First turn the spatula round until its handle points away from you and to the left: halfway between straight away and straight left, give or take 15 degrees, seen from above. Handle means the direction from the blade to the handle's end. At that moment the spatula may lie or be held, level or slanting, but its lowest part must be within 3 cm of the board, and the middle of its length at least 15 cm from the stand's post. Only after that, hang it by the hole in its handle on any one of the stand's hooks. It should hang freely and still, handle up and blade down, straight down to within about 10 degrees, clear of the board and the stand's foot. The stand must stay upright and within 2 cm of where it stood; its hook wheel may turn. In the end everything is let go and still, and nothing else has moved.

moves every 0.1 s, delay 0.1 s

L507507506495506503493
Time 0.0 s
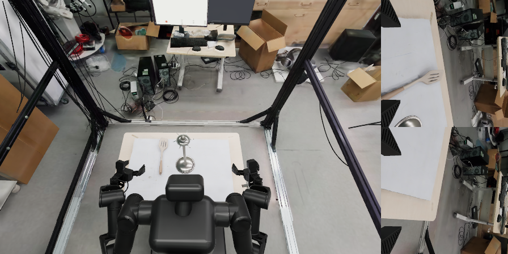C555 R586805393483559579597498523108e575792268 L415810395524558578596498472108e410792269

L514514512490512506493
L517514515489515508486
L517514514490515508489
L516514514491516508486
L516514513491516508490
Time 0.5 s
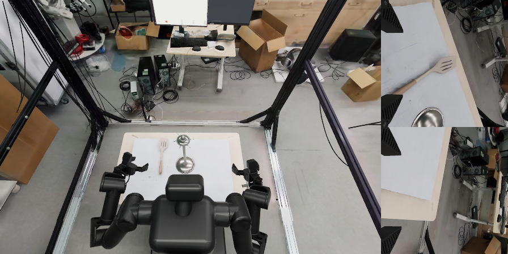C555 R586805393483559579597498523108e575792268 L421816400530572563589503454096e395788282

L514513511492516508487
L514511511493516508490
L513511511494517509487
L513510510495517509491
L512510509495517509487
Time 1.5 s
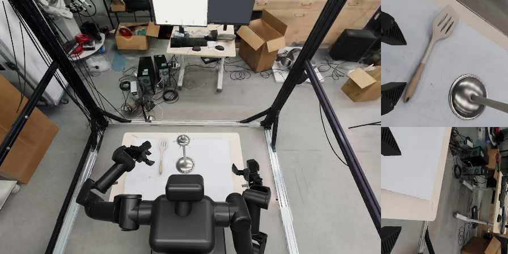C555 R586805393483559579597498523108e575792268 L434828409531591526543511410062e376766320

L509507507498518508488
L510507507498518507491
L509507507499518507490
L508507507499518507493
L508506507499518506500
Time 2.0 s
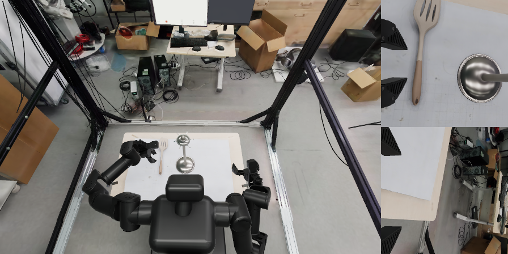C555 R586805393483559579597498523108e575792268 L439832412524596513506512401046e381764333

L507506507499518506500
L506506507500519506500
L506506507500519506500
L505506506500518506500
L506506506500518505500
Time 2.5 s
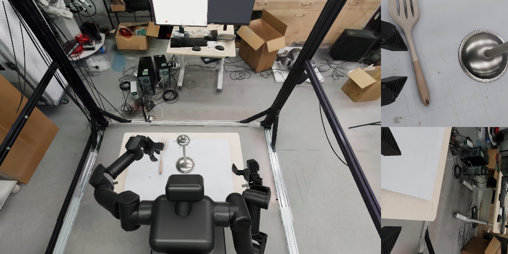C555 R586805393483559579597498523108e575792268 L442835415517598506474511404043e386764341

L505506506500518505500
L504506506500519505500
L504506506500519505500
L503506506500518505500
L503506506500518505500
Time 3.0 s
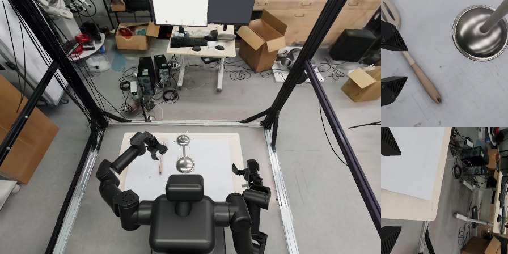C555 R586805393483559579597498523108e575792268 L445838418510600502442507419043e393764348

L502506506500519505500
L502506506501519505500
L501506506501518505500
L502507506500519505500
L501507507500519505500
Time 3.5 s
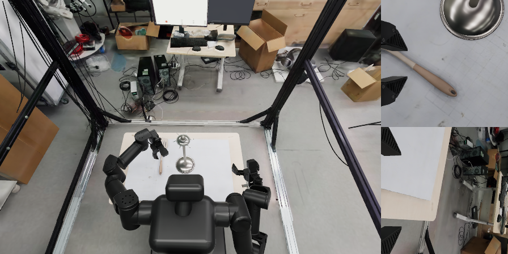C555 R586805393483559579597498523108e575792268 L446842420500600501416501446043e402762356

L501507507501518505500
L500507506501518505500
L500507505501517505500
L499506505501515504500
L500505504500512503500
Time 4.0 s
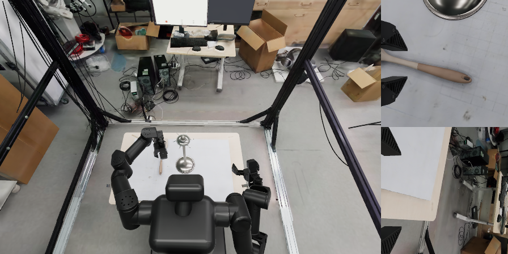C555 R586805393483559579597498523108e575792268 L447846422493600503404494474043e410760362

L500504504500510503500
L499504504501511503500
L499504504501511503500
L500503503501508502500
L501501502500504501500
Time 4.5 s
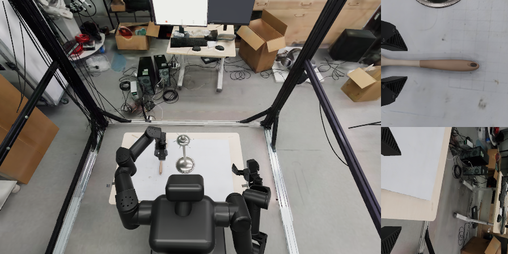C555 R586805393483559579597498523108e575792268 L446849424489599507401489496043e416758365

hold
hold
hold
hold
L499508497
L499515495
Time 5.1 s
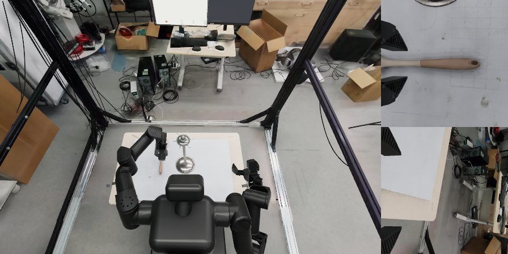C555 R586805393483559579597498523108e575792268 L446849425488599507401488498043e418757366

L499516493
L498514495500500500490
L498512498500500500490
L498511498499500500492
L499509498
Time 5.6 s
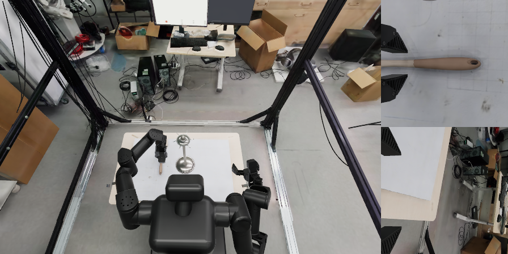C555 R586805393483559579597498523108e575792268 L446855424489599508401489499036e418760365

L499508498
L499508498
L499508498
L499508499
L499507498
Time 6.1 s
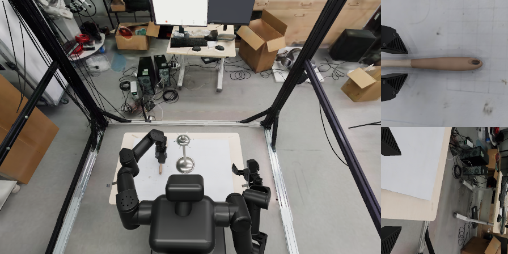C555 R586805393483559579597498523108e575792268 L445859424489599508401489499033e420760365

L500504498500500500467
L500502498500500500467
L500502498500500500477
L500501499500500500487
L500501499500499500487
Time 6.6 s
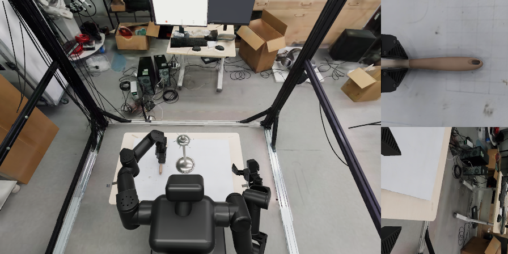C555 R586805393483559579597498523108e575792268 L445860424489599508401489499015e420761365

L500501499500499500487
hold
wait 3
L497493496498497498490
L494485494496495497490
L488485494495490494490
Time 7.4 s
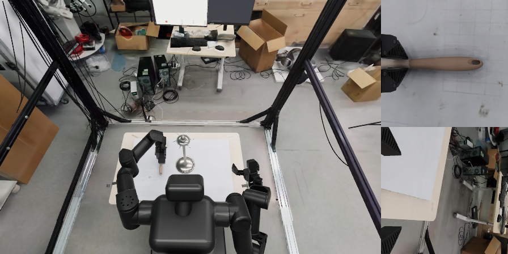C555 R586805393483559579597498523108e575792268 L445858422490599505401490496015e419761365

L488488493494486492490
L483492493493484492490
L485494492494484492490
L485494494495483493490
L485494494495483493490
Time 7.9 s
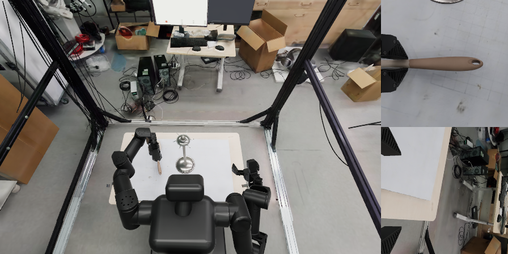C555 R586805393483559579597498523108e575792268 L439854418504600493404502472015e412760363

L489493495495483492490
L487493496496482492490
L488494497496482493490
L490493497497482493490
L492493499498482493490
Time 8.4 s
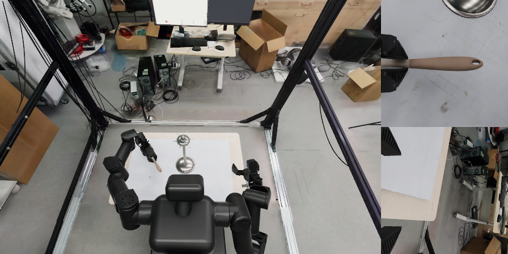C555 R586805393483559579597498523108e575792268 L433851415519597488417510445015e405762358

L491493498498483493490
L493493499498483493490
L492493500498482494490
L493492500498482494490
L494491500499482494490
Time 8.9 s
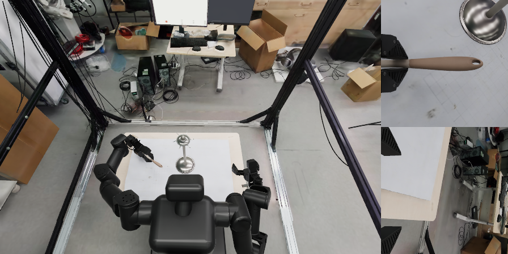C555 R586805393483559579597498523108e575792268 L428847415535593494444516419015e392764347

L494492501499482495490
L494492501499483495490
L496492502500482494490
L494492502500482495490
L495493501499483495490
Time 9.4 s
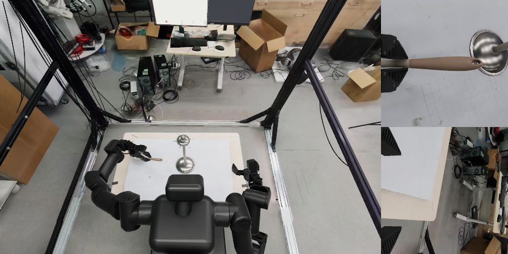C555 R586805393483559579597498523108e575792268 L425844416544589507476519405015e382763336

L496492502500482495490
L495493503500482496490
L496493502500482496490
L497493503500482496490
L496493502500482496490
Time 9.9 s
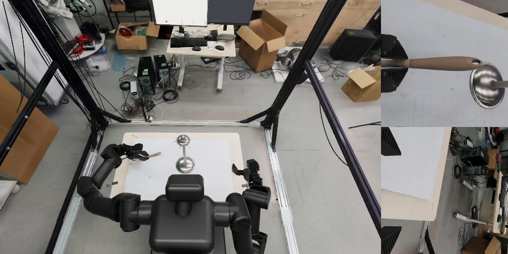C555 R586805393483559579597498523108e575792268 L422841418546586522512519402015e375760326

L497493503500482496490
L497493502500482497490
L498493503501482497490
L498493503501483496490
L497494503500483496490
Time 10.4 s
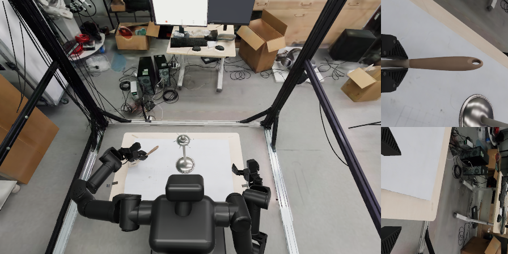C555 R586805393483559579597498523108e575792268 L420838420541583538546517413015e371756320

L496494503500482497490
L498494504501482497490
L498494504501482497490
L498494503501482497490
L498493504501482497490
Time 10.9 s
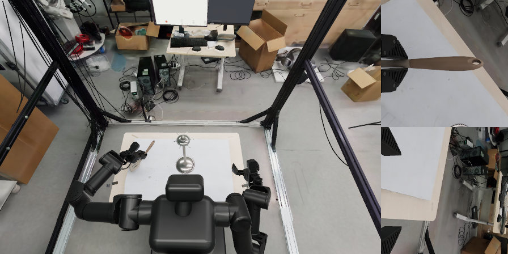C555 R586805393483559579597498523108e575792268 L418837422532580550571515431015e369755316

L498494504501483497490
L499494505501483496490
L500495504501482496490
L499495504502482497490
L500495504502482497490
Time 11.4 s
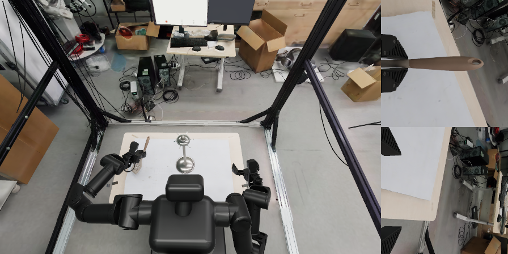C555 R586805393483559579597498523108e575792268 L415834425515578561592511463015e370758313

L500495504501482496490
L500495504502482496490
L499494505502482497490
L501495504502482496490
L501494505503482496490
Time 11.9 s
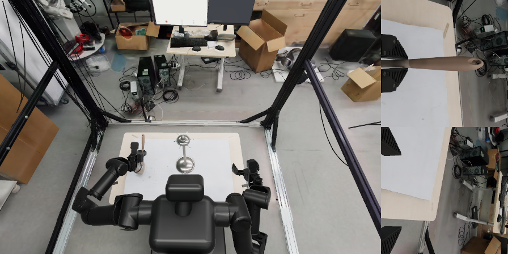C555 R586805393483559579597498523108e575792268 L414833426498577564599508493015e373766311

L500496504503481496490
L501496504503481496490
L501495504503482496490
L501495504503482496490
L500495504503482496490
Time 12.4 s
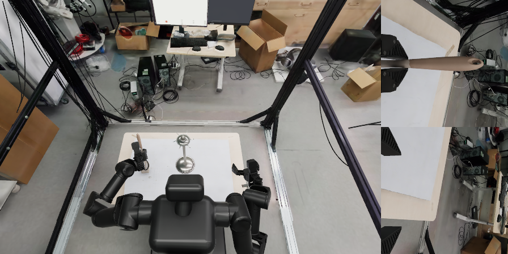C555 R586805393483559579597498523108e575792268 L412832427478574563595502531015e384780310

L500494505504482497490
L499495505504481497490
L501497504503481496490
L500497503503482497490
L500496503504482498490
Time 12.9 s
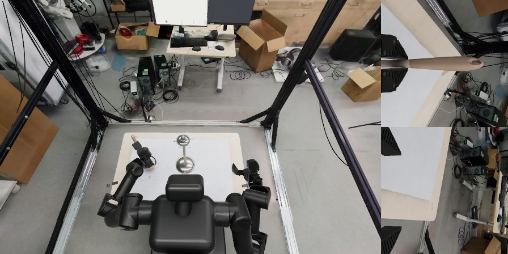C555 R586805393483559579597498523108e575792268 L411831428462573557581496559015e396791311

L502498503503489498490
L504499503501497498490
L500497503
L500497503
L500498503
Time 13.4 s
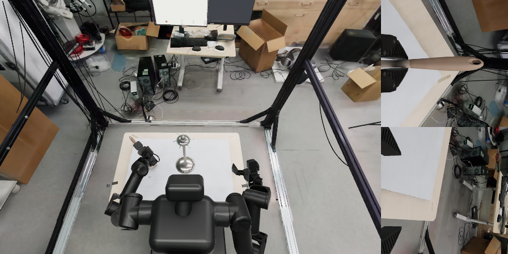C555 R586805393483559579597498523108e575792268 L411830428454572552570493571015e404795313

L500498502
L500498502
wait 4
L514495497503504503490
L528490495505507506490
L537492492505509506490
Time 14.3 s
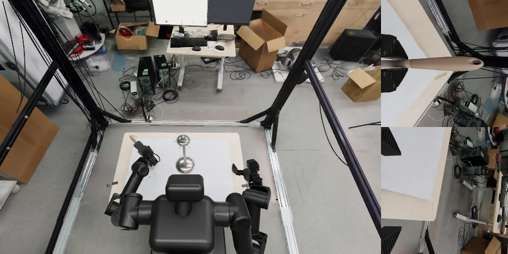C555 R586805393483559579597498523108e575792268 L413828429454569556572493569015e405795313

L537492490506509506490
L536492489506510506490e512508481
L537493488505510505490e514509481
L535493486505509505490
L534491486506509505490
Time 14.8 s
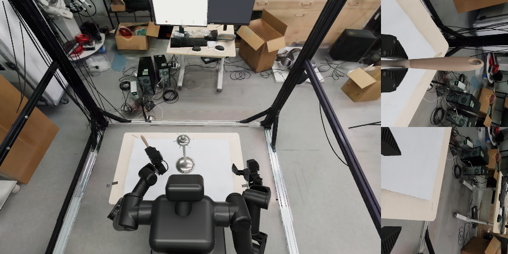C555 R586805393483559579597498523108e575792268 L429823425456558569582494557015e409798306

L535493486506509504490
L533492485507509505490e508504479
L534492483507510505490e509504477
L533495481505509503490
L532493482506509503490
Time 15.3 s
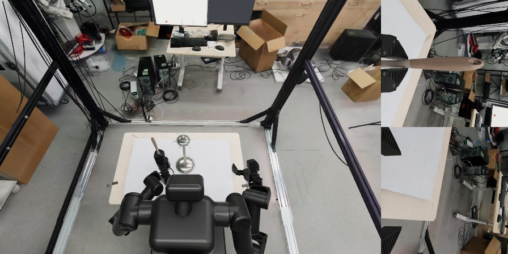C555 R586805393483559579597498523108e575792268 L447817418464543583591496541015e411799297

L533491481507510504490
L532493480506510504490
L531494480506510503490e498498484
L531493479507510502490e498497483
L530494477506509502490
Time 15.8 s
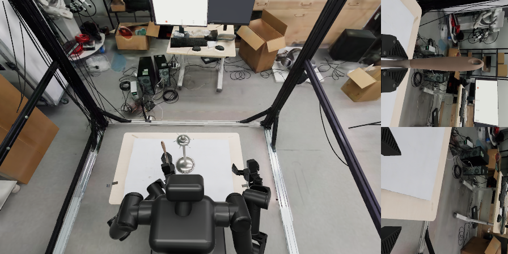C555 R586805393483559579597498523108e575792268 L462811409477528593597498525015e408798292

L530493477506510502490
L530492477507510502490
L527494477506509502490
L518499484503506501490
L514499487503505501490
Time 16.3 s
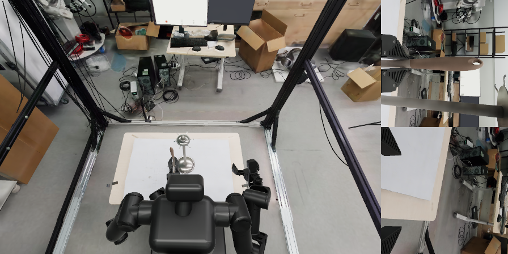C555 R586805393483559579597498523108e575792268 L475807399491516598600499510015e406797288

L513497487503505501490
L513499487502505500490
L511499489502504500490e500499492
L509499491502503501490e501499493
L507501492501502500490
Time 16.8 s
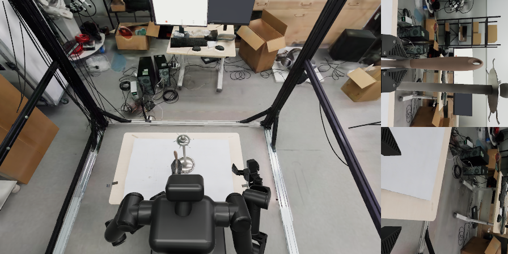C555 R586805393483559579597498523108e575792268 L481805394498511599600500502015e405796286

L506500493501502500490
L506500493501502500490
L506500493501502500490
L506501494501502500490
L504501494
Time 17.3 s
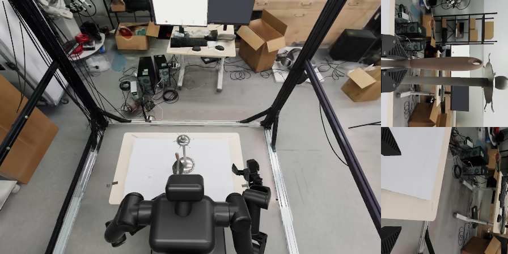C555 R586805393483559579597498523108e575792268 L483804392501508600600500499015e405796285

L502501496
L501501497
L501501498
L501501498
L500500498
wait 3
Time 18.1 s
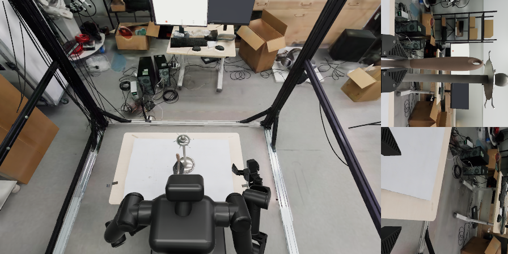C555 R586805393483559579597498523108e575792268 L484804391502508600600500498015e405796285

hold
L503485501500501500490
L506471503
L504475505
L502486506
L500496504
L500497503
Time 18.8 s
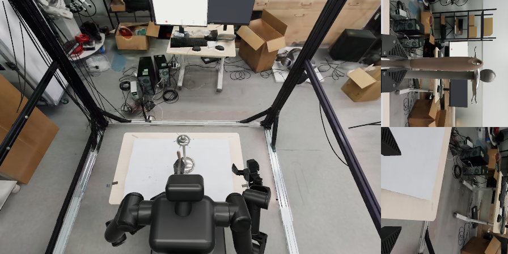C555 R586805393483559579597498523108e575792268 L486797391503508600600500497015e405796286

L499498502
L499498502
L499499502
hold
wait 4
L501500502
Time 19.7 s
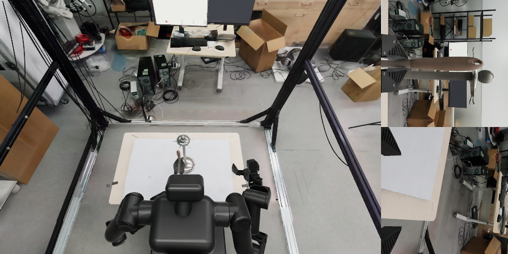C555 R586805393483559579597498523108e575792268 L486796392503508600600500497015e405796286

L501500504
L501500505
L500500505
L501500505
L502500505
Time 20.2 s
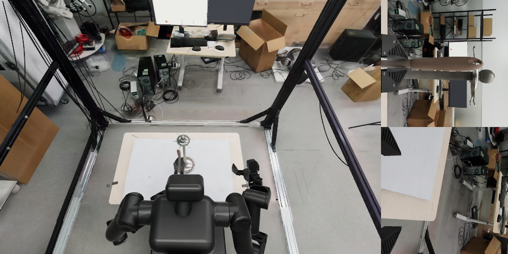C555 R586805393483559579597498523108e575792268 L486796394503508600600500497015e406797287

L502501506
L502501506
L502500505
L502500504
L502501505
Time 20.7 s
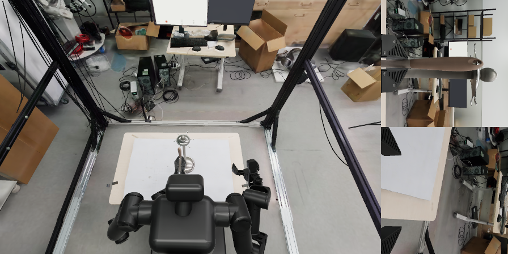C555 R586805393483559579597498523108e575792268 L487796396503508600600500497015e408798289

L501501503
hold
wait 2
L500501500
L500502500
L501502500500501500523
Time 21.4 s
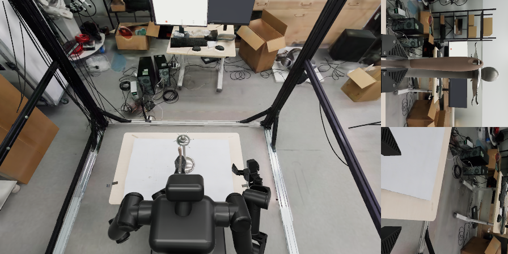C555 R586805393483559579597498523108e575792268 L488796398503508600600500497015e408798289

L501501500500501500523
L499500500500500500519
L499500500500500500508
hold
hold
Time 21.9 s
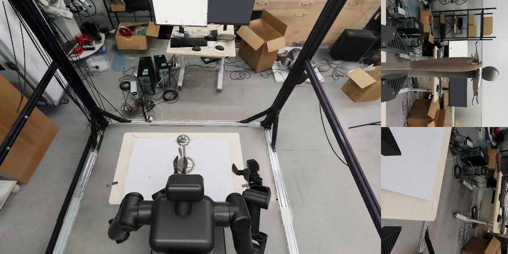C555 R586805393483559579597498523108e575792268 L488797398503508600600500497035e408798289

hold
hold
L500499489500500500515
L500499478500500500515
L501500472500500500521
L501501475499500500514
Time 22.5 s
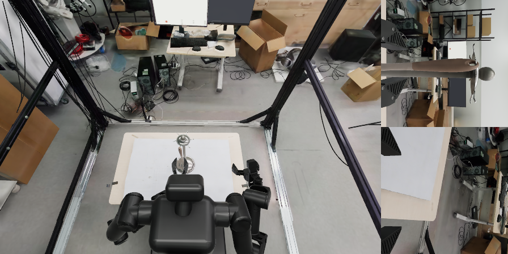C555 R586805393483559579597498523108e575792268 L487796394503507600600500497046e407797288

L502501480499501500509
L501500484
L501500487
L501500489e501498489
L501500490e501498490
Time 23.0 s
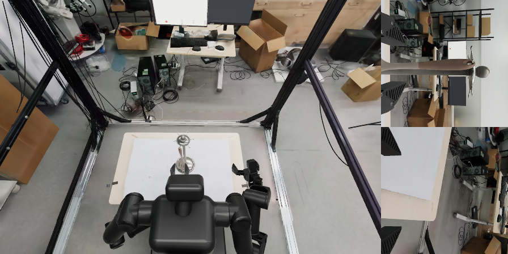C555 R586805393483559579597498523108e575792268 L487796385503507600600500497060e404795283

L500501492
Re500500500 L500500495e497499503
L500500494
Re500500500 L501499497e496500507
Re500500500 L501499498e496500511
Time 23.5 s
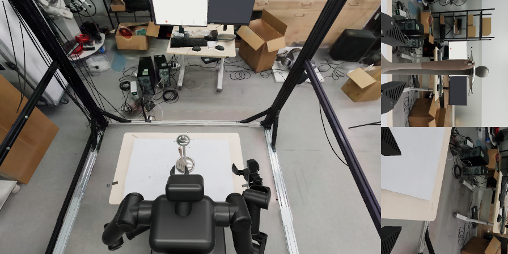C555 R586805393483559579597498523108e575792268 L487796382503508600600501497060e403794282

L501499497
Re500500500 L502499497e497500508
Re500500500 L501499498e496500512
L501499497
L501499497
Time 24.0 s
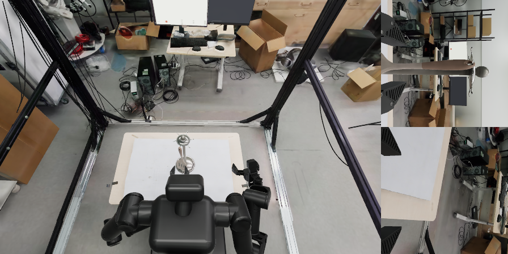C555 R586805393483559579597498523108e575792268 L487796381503508600600500497060e401794286

L501500498
hold
hold
hold
hold
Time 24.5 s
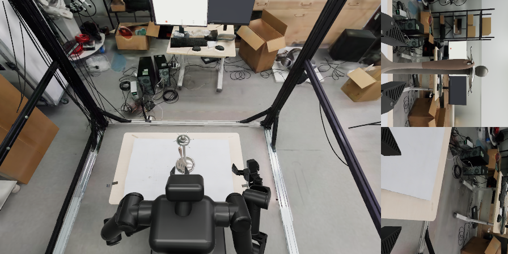C555 R586805393483559579597498523108e575792268 L487796380504508600600500496060e401793287

hold
hold
hold
hold
hold
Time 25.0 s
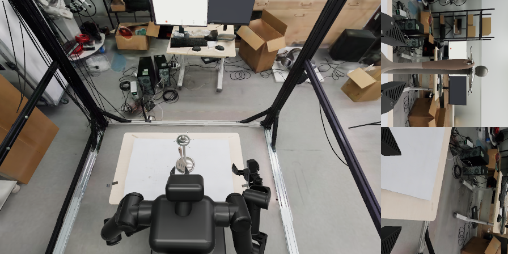C555 R586805393483559579597498523108e575792268 L487796380504508600600500496060e401793287

hold
hold
hold
hold
hold
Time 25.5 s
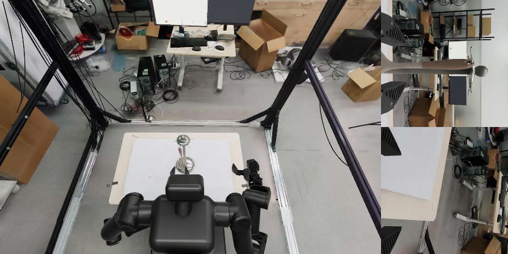C555 R586805393483559579597498523108e575792268 L487796380504508600600500496060e401793287

done
